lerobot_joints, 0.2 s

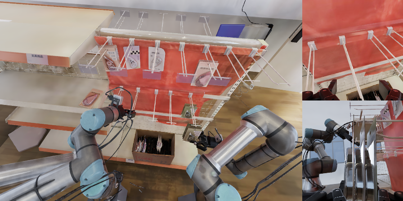R joints 40 -26 128 91 49 -184, 318 -196 677, 3 98 18, 100 -1 -9, 49. L joints 35 -144 144 -129 -64 153, 366 219 859, 69 -21 -70, -30 -95 -1, 78. Camera -66 57 1478, 64 4 -77, 10 -99 3
{"right_j1.pos": 40.5, "right_j2.pos": -25.8, "right_j3.pos": 128.1, "right_j4.pos": 91.3, "right_j5.pos": 48.6, "right_j6.pos": -183.6, "right_grip.pos": 55, "left_j1.pos": 34.9, "left_j2.pos": -143.7, "left_j3.pos": 143.7, "left_j4.pos": -128.8, "left_j5.pos": -63.5, "left_j6.pos": 152.6, "left_grip.pos": 89}

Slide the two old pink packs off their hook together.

{"right_j1.pos": 40.6, "right_j2.pos": -25.7, "right_j3.pos": 128.1, "right_j4.pos": 91.3, "right_j5.pos": 48.5, "right_j6.pos": -183.7, "right_grip.pos": 40, "left_j1.pos": 69.2, "left_j2.pos": -133.0, "left_j3.pos": 139.9, "left_j4.pos": -138.6, "left_j5.pos": -86.0, "left_j6.pos": 178.1, "left_grip.pos": 89}
